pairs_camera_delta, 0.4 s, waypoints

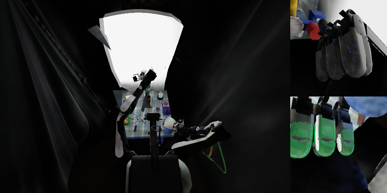R 222 278 1215, -16 69 70, 79 52 -33, 80, tips 45 131 71, 57 28 86, 27 85 -5, 45 78 -12, 57 80 -32. L -7 -96 1164, 18 74 65, -11 -65 76, 89, tips 30 -132 75, 37 -17 85, 18 -76 6, 34 -76 -8, 49 -75 -21. Camera 1256, 0 -55 -84

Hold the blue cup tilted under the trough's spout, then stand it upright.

R: position x=+0 y=+3 z=+5 rotation rx=+0.1 ry=+0.3 rz=+0.6 grip=-39 thumb thumb_x=+2 thumb_y=-10 thumb_z=+0 index index_x=+1 index_y=+10 index_z=-2 | L: position x=+1 y=+1 z=-1 rotation rx=+0.2 ry=+0.0 rz=+0.3 grip=+6 thumb thumb_x=+0 thumb_y=+1 thumb_z=+0 index index_x=+0 index_y=-1 index_z=+0
